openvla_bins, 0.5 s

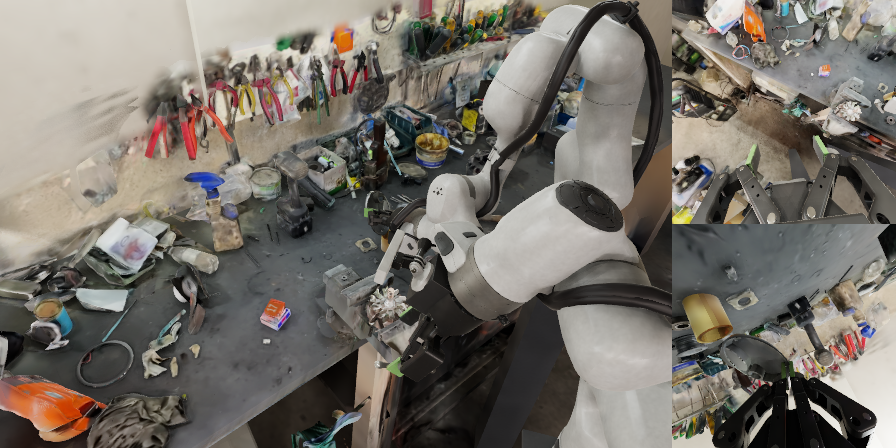R 90 -30 1342, -59 -20 78, -80 8 -59, 6. L 91 175 725, -47 57 68, 29 -62 73, 87. Camera 997, 1 -77 -64

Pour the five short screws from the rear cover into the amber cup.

137 100 139 72 133 175 0 128 128 128 128 128 128 255
